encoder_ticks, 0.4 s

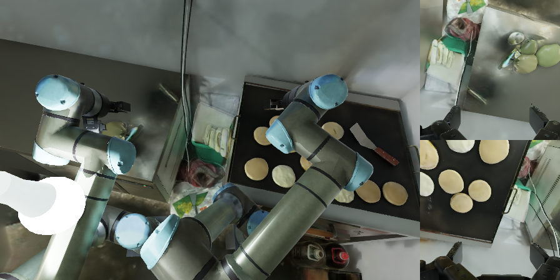R joints 44 -127 110 -96 -70 -41, 378 -296 443, 49 -1 -87, 0 100 -1, 88. L joints 72 -126 112 -103 -82 -16, 375 294 434, 47 1 -88, -2 100 0, 88. Camera -84 -20 1094, 46 -3 -89, -2 -100 2
2548,607,3298,959,1252,1577,88,2873,612,3318,879,1118,1868,88

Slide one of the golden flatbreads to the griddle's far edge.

2552,620,3301,950,1245,1536,88,2873,612,3318,879,1118,1868,88
